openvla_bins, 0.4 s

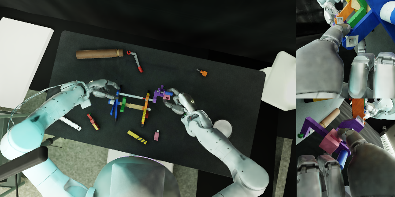R 87 -7 1173, -87 -17 47, -29 94 -19, 23, tips -48 -81 197, -45 -111 198, -27 -79 96, -7 -82 91, 12 -87 82. L -152 -17 1156, 80 50 32, 12 -66 74, 27, tips -50 77 194, -50 115 195, -26 78 96, -7 82 92, 11 86 82. Camera 1287, 0 -4 -100

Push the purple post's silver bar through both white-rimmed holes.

125 128 128 128 127 128 0 128 128 128 128 128 128 128 128 128 128 128 128 128 128 128 128 128 128 128 128 128 0 128 128 128 128 128 128 128 128 128 128 128 128 128 128 128
